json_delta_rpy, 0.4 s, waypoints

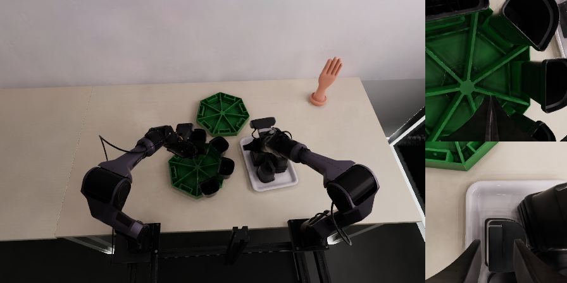R 319 -146 131, 47 7 -88, 17 -99 1, 29. L 277 107 121, 10 -44 -89, -31 -87 39, 0. Camera -178 41 1010, 50 0 -86, -1 -100 -1

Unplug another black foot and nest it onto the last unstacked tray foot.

{"right": {"position": {"x": -8.9, "y": 30.0, "z": 46.8}, "rotation": {"roll": 0.1, "pitch": 1.1, "yaw": 5.8}, "grip": 0.34}, "left": {"position": {"x": 0.2, "y": 0.2, "z": 1.0}, "rotation": {"roll": -0.3, "pitch": 0.0, "yaw": 0.1}}}
